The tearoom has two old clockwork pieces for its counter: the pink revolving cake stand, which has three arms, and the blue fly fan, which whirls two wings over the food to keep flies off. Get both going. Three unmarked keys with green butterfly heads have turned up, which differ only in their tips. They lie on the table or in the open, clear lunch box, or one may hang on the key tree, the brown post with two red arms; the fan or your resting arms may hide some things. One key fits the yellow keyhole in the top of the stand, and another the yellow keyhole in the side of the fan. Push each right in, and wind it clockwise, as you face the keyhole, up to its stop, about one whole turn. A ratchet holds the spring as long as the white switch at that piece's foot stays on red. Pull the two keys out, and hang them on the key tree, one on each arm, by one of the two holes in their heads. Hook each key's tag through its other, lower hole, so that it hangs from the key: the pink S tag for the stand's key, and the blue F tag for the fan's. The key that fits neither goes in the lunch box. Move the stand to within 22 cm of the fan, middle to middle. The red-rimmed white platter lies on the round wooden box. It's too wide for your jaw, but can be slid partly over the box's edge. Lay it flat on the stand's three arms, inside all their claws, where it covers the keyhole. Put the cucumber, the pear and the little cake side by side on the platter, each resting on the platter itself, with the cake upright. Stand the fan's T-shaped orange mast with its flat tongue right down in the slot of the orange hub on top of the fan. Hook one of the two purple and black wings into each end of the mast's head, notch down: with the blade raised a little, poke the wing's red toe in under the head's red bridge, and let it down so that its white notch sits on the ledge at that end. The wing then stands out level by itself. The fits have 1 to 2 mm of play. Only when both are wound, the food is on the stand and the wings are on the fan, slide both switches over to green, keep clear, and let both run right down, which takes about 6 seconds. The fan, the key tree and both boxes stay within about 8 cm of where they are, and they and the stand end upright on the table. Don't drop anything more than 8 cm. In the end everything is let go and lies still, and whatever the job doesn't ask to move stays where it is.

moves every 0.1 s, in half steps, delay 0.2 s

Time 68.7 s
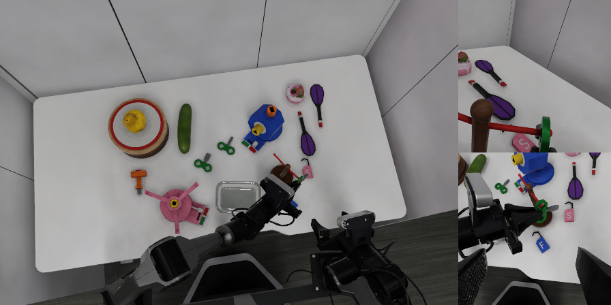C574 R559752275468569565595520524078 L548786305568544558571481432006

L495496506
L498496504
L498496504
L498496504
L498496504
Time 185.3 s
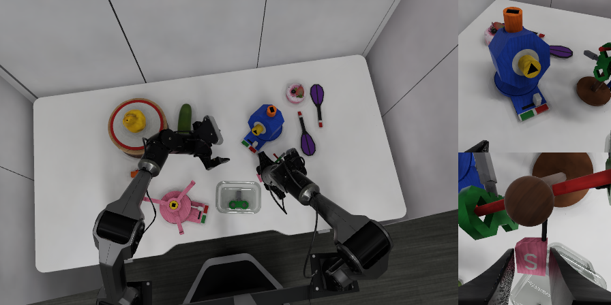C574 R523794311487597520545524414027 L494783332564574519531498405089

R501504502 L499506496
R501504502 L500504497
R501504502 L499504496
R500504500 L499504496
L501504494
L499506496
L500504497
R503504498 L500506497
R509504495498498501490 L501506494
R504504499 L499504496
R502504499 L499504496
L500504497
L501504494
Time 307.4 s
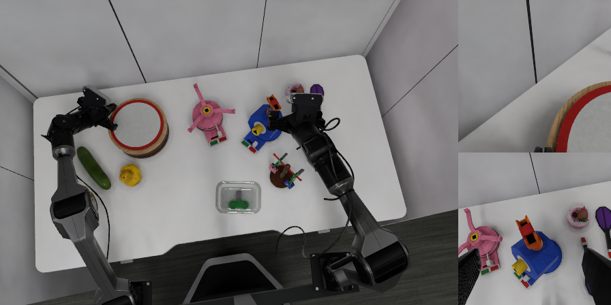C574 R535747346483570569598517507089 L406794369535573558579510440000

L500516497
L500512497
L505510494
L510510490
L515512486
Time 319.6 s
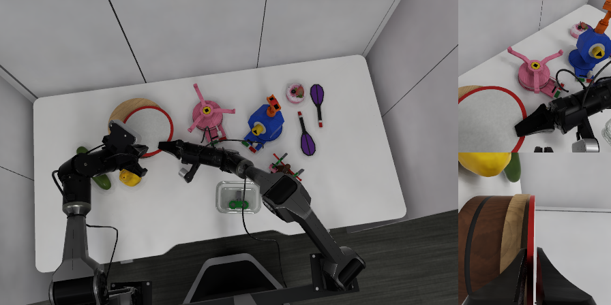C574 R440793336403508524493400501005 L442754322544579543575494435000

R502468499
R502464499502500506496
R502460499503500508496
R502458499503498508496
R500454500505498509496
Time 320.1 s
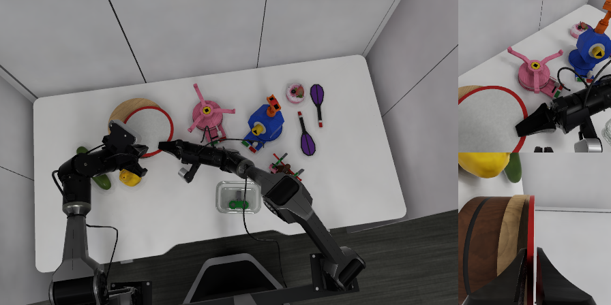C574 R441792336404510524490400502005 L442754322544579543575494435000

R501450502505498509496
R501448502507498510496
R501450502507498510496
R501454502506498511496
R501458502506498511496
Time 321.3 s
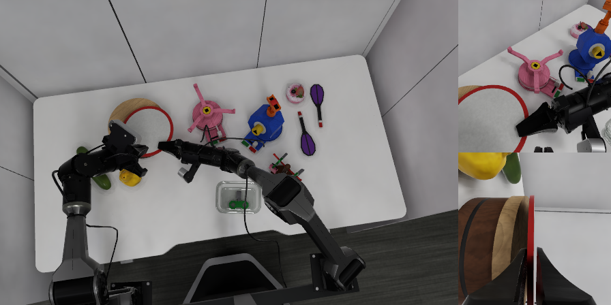C574 R441791335404512524489401503005 L442754322544579543575494435000

R500468503506498511496
R500468503504500512496
R500468503504500512496
R500468503504498512496
R500468503504498512496
R500468503504498512496
R500468503507498512496
R500466503505500514496
R500468503506498511496
R500468503504498512496
R500468503504498512496
R500466503504498512496
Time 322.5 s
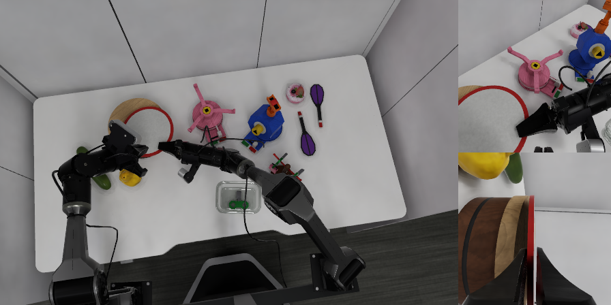C574 R441791336404512524489401503005 L442754322544579543575494435000

R500466503504498512496
R500466503504498512496
R500466503506498511496
R500464503506498511496
R500462503506498511496
R500462503504498512496
R500462503504498512496
R500460503506498511496
R500460503507498512496
R500458503507498512496
R500458503507498512496
R500456503506498511496
R500456503506498511496
R500454503507498512496
R500454503507500512496
R501452504507500512496
R501452504507498512496
R501452504507498512496
R501452504507500512496
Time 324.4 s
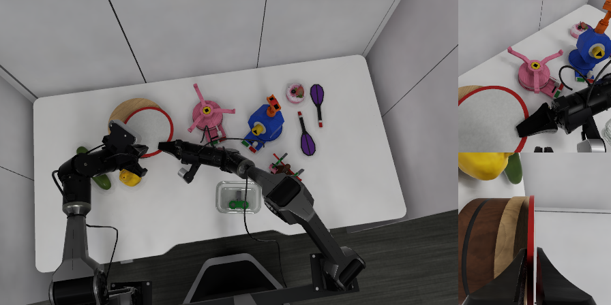C574 R441791335404512524489401503005 L442754322544579543575494435000

R500452503507500512496
R501452504507500512496
R501454504506500511496
R501454504506498511496
R501454504506498511496
R500456503507498512496
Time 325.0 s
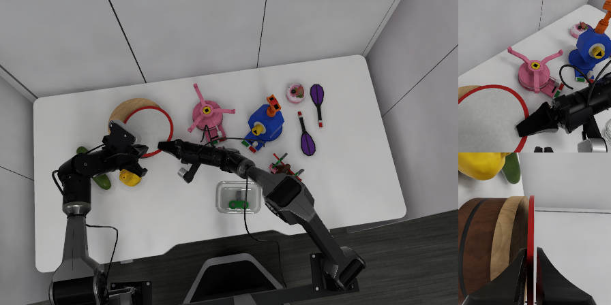C574 R441790336404512524489401503005 L442754322544579543575494435000

R500456503507500512496
R501456504507500512496
R501456504507500512496
R501454504507500512496
R501454504507500512496
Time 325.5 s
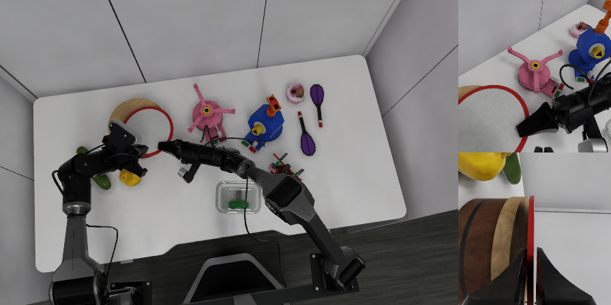C574 R441790335404512524489401503005 L442754322544579543575494435000

R501454504507500512496
R501456504507500512496
R501456504507500512496
R500462503506498511496
R500466503505498509496
R500468503505498509496
R498468501503498510496
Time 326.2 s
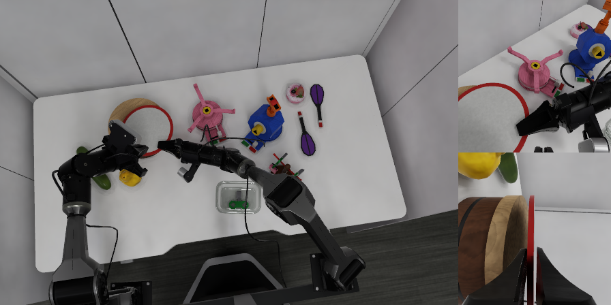C574 R441788336404511524489401502005 L442754322544579543575494435000

R498468501505498509496
R498468501505498509496
R500468503505498509496
R500468503505498509496
R500468503505498509496
R498468501505498509496
R498468501505498509496
R498470501505498509496
R498474501505498509496
R498474501503498508496
R498476501503498508496
R498476501503500508496
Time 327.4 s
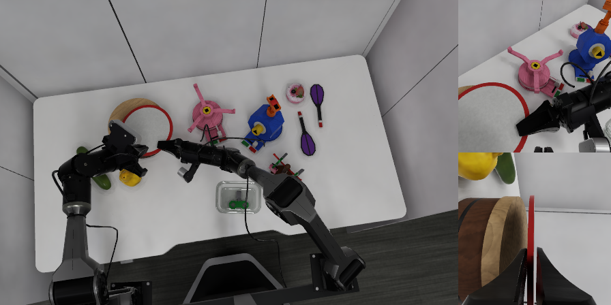C574 R441787335403510524490400502005 L442754322544579543575494435000

R498476501503500508496
R498476501503498508496
R500476503503500508496
R500476503503500508496
R500476503503500508496
R500476503503500508496
R500476503503500508496
R500476503503500508496
R505470504502504509496
R509468505499508511496
R516472508496516511496
R523478510495522509496
R524482512498526507496
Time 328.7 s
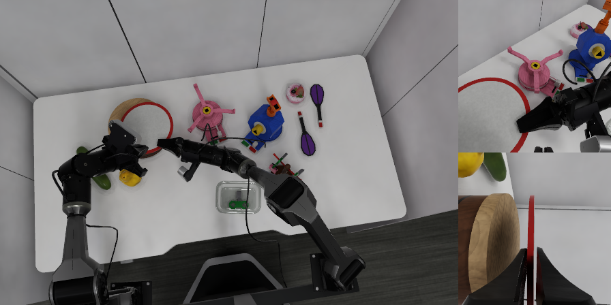C574 R442783337404505528495400503005 L442754322544579543575494435000

R525482513501528504496
R526482518502528503496
R527484519503530500496
R531488521503530498496
R537490522503530498496
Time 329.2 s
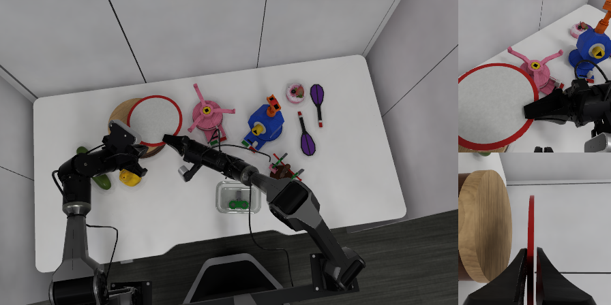C574 R448779340411502546499400503005 L442754322544579543575494435000

R541492524502528496496
R545494526501528494496
R548494523498528494496
R551498524498528494496
R553502523495528494496
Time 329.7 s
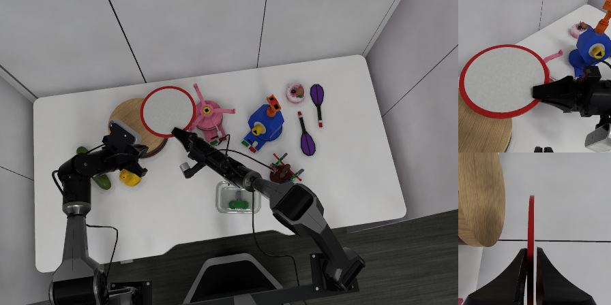C574 R456776345422503563497400502005 L442754322544579543575494435000

R555506523495528494496
R555510523495526494496
R551512521495522494496
R542512516495518494496
R534512512496514495496
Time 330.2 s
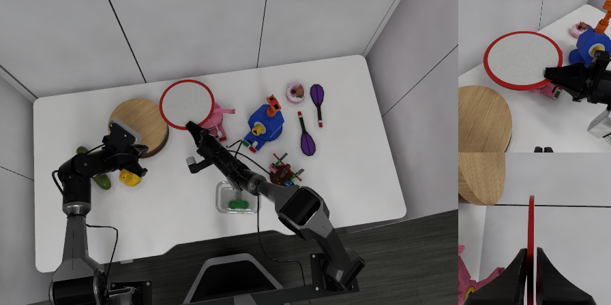C574 R467777350436508576495400506005 L442754322544579543575494435000

R529510511496512495496
R526512511496510495496
R523510510498510497496
R522510509498508497496
R522510509499508496496
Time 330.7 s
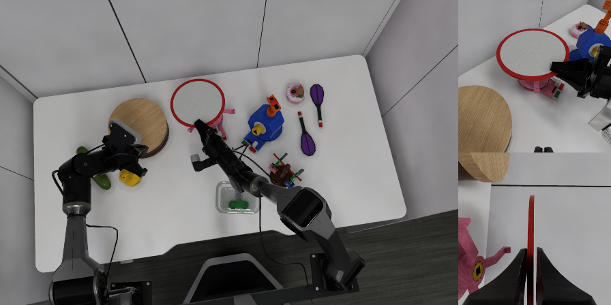C574 R473778351443511581494401509005 L442754322544579543575494435000

R522510509499506496496
R519508508499506496496
R513504507
R509502505
R505502504
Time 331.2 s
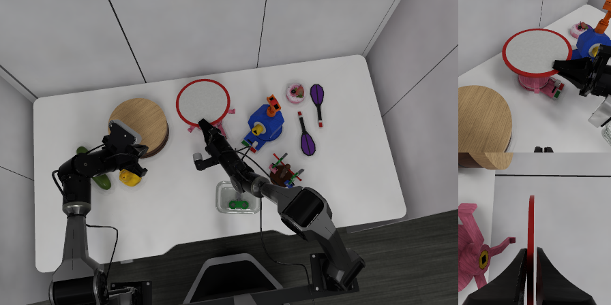C574 R476779352446513583492401510005 L442754322544579543575494435000

R505502504
R505502504
R505502504
R505502504
R504502502
R504502502
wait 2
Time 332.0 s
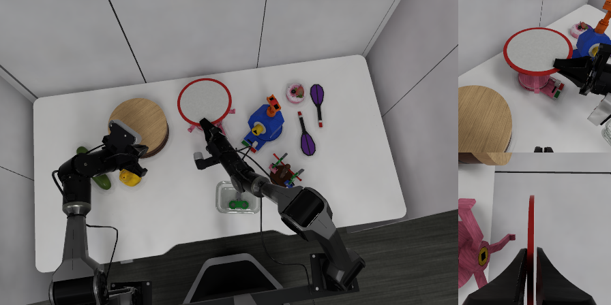C574 R476779353447513584492401510005 L442754322544579543575494435000

R503510500
R503516500
R501522502
R500526500
R500524500
R497524500
R497524500
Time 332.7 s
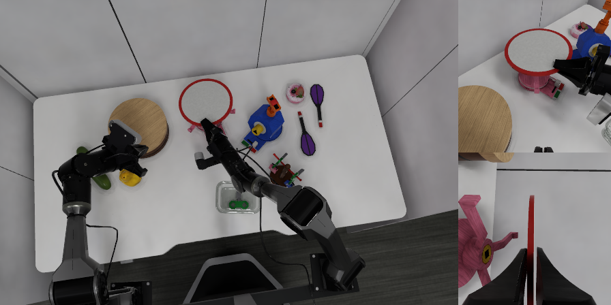C574 R477782353447513584492401510005 L442754322544579543575494435000

R497522500
R497522500
R497522500
R497518500
R497514500
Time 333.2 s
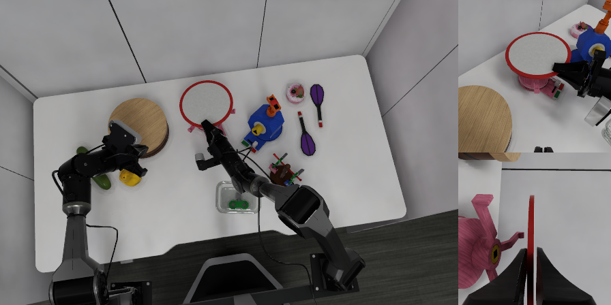C574 R477785353448513584492401510005 L442754322544579543575494435000

R497510500
R497508500
R497506500
hold
hold
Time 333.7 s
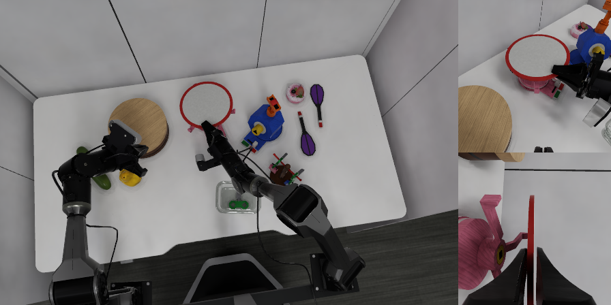C574 R477786353447513584492401510005 L442754322544579543575494435000

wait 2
R500502500
R500506500
R500510500
R498512501
R498512501
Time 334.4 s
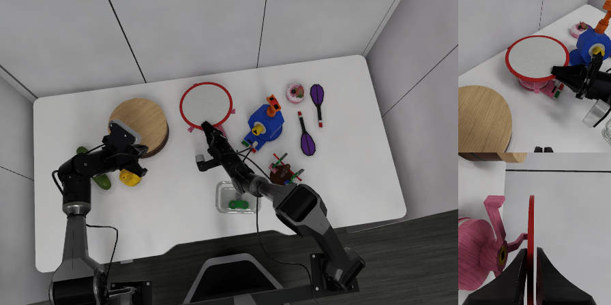C574 R477787353447513584492401510005 L442754322544579543575494435000

R498510501
R498508501
R498506501
R498506501
R498506501
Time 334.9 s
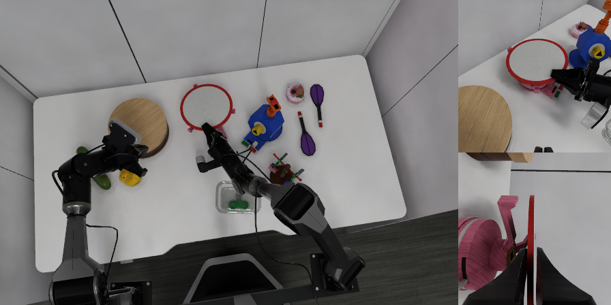C574 R477790353447514584491401511005 L442754322544579543575494435000

R498506501
R498506501
R498508501
R498512501
R498514501
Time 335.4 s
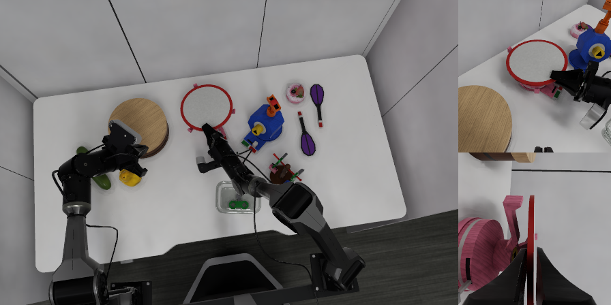C574 R477791353447512584492401509005 L442754322544579543575494435000

R498516501
R498516501
R500518500
R500518500
R500516500
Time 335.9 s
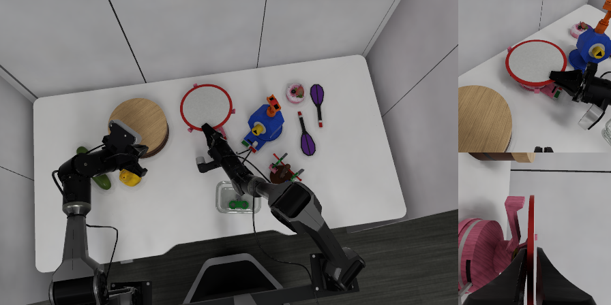C574 R477792353447511584492401508005 L442754322544579543575494435000

R500516500
R500516500
R500516500
R500514497
R500514497
R500512497
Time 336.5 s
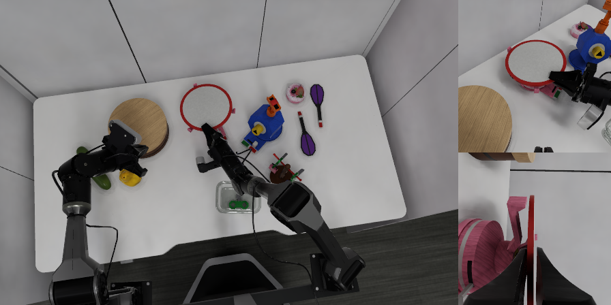C574 R477792354447510584493401508005 L442754322544579543575494435000

R500512497
R500512497
R500512497
R500512497
R500512497
R500512497
R500512497
R500512497
R500510497
R500510497
R500510497
R500508497
R502508499
R502508499
R502508499
R500508497
R500506497
R502508499
R502508499
R500506497
R500506497
R500510497499502498496
R500512497
R502514499500502500496
R502516499
R503518498
R502518496500500500496
R503518498
R502516496
R502514496497500500522
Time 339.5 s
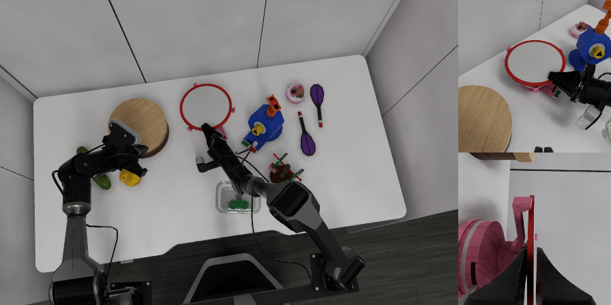C574 R476793354447509584494400506005 L442754322544579543575494435000

R502514496497500500522
R502508496500500500515
R502486499507502502500
R502484499507502502500
R502484499507502502500
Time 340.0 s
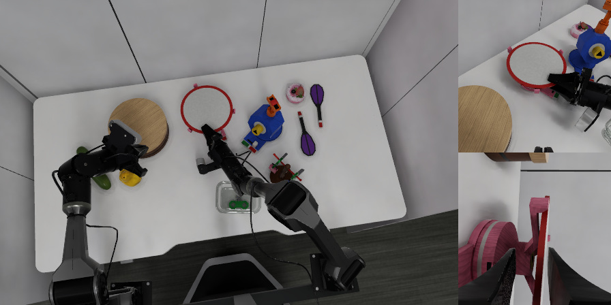C574 R477797353447513584492401511025 L442754322544579543575494435000

R503484500507502502500
R510484487507502502500
R517484477507502502500
R519486478506502501500
R516484475506500501500
R515476476508500504500
R513474477508502504500
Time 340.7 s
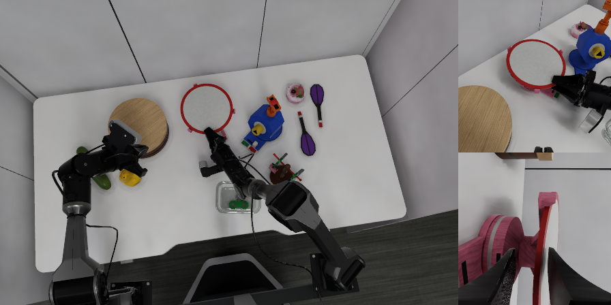C574 R479799351448515584491401512025 L442754322544579543575494435000

R511474479508502504500
R508472484509502505500
R508470484511500504500
R509468485511500504500
R509464485512502506500
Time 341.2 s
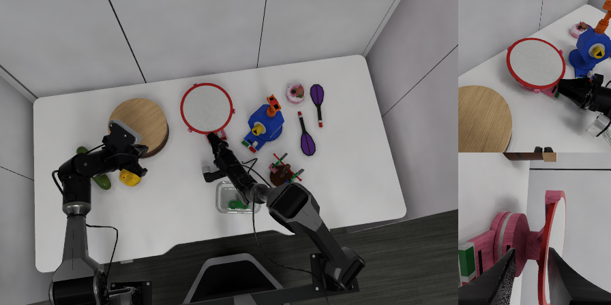C574 R482801347448516584490401513025 L442754322544579543575494435000

R504454492513502507500
R500452497515502509500
R498452501513502510500
R498454501515502509500
R498454501513502507500
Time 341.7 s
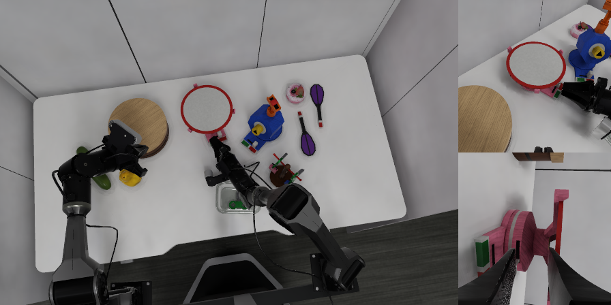C574 R483802344448518583489402514025 L442754322544579543575494435000

R498454501513502507500
R498454501513502507500
R497454502513500507500
R497454502513500507500
R497456502513502507500
R497456502513502507500
R498454504513502507500
R497454502513500507500
R497454502513500507500
R497454502513502507500
R497454502513502507500
R500500500500500500500
hold
R500494500
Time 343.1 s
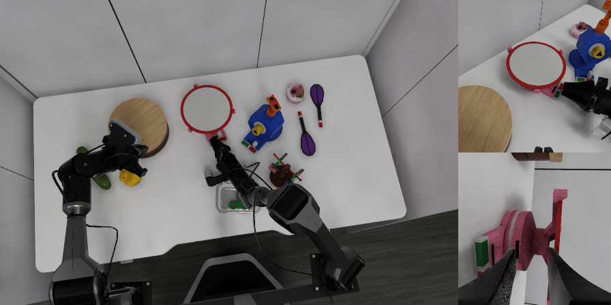C574 R483802344448518583490402514025 L442754322544579543575494435000

R497490500
R497490500
R497494500
R500498500500500500500
R500500500
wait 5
R497486500
R496474501
R494462502
R495448504
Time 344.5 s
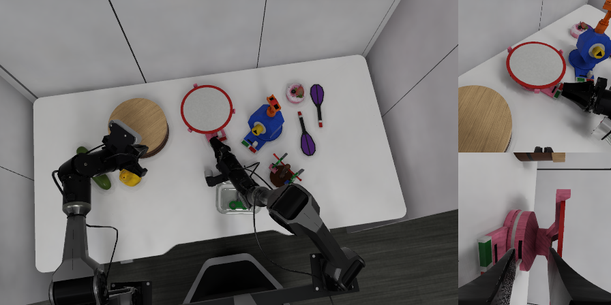C574 R483803344448520583489402517025 L442754322544579543575494435000

R500422503507502502500
R504400502511502504500
R507390500511502504500
R509390495511502504500
R508406497511502504500
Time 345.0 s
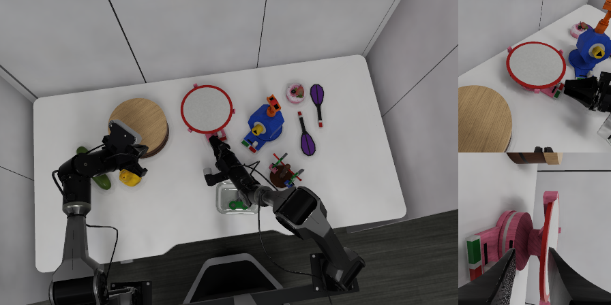C574 R483795343448524582487403520025 L442754322544579543575494435000

R508422497511502504500
R504442499511502504500
R503456500510502503500
R501462502510502503500
R501462502511502504500
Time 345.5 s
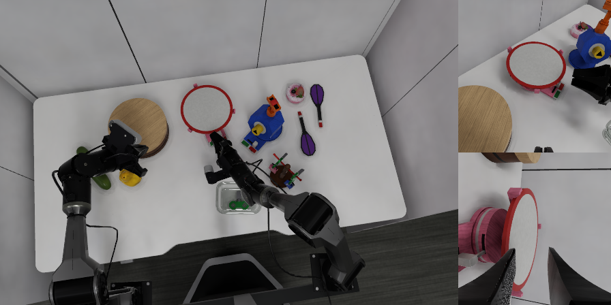C574 R484786343448524582488403520025 L442754322544579543575494435000

R501462502511502504500
R500460503512500506500
R501460504512502506500
R501460504512502506500
R500460503512502506500
R501460504512502506500
R501460504512502506500
R501460504512502506500
R501460504512502506500
R501460504512502506500
R502464503511502504500
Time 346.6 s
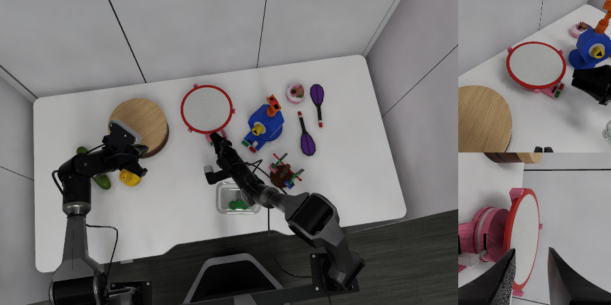C574 R484786343448524582487403520025 L442754322544579543575494435000

R501474502507500502500
R500488500
R500496500
hold
hold
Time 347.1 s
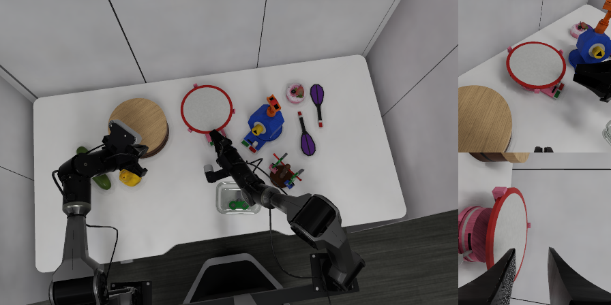C574 R484782343448520583489402516025 L442754322544579543575494435000

R512480509502504506540
R522462516505506509540
R543426530507512520540
R563398545512518529538
R581376553514522537525
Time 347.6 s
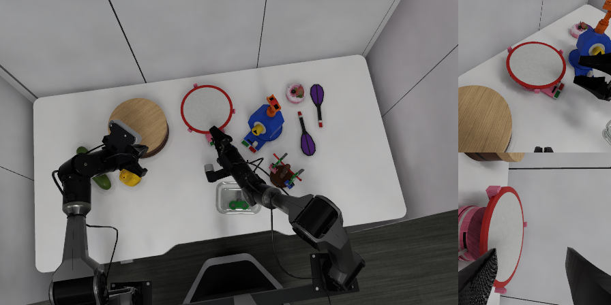C574 R488775345450515585495401514079 L442754322544579543575494435000

R590368555516524541510
R600368552517524545500
R605370548518524547500
R614376546519524551500
R618380543517522552500
